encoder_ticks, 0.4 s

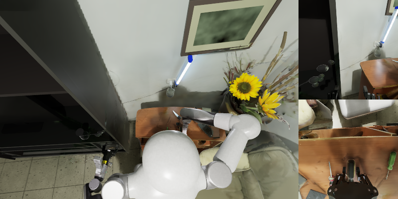R joints 97 45 -127 -100 -15 -19 54, 371 -206 17, 0 1 -100, 20 98 1, 30. L joints 68 16 -32 -127 -32 -9 -31, 254 321 145, 93 -28 -25, -29 -96 1, 69. Camera -1 58 1234, 47 -3 -88, -10 -99 -2
3148,2564,606,914,1879,1828,2663,30,2819,2235,1688,601,1689,1941,1701,69

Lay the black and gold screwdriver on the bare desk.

3147,2560,606,917,1881,1827,2665,7,2819,2235,1688,601,1689,1941,1701,69
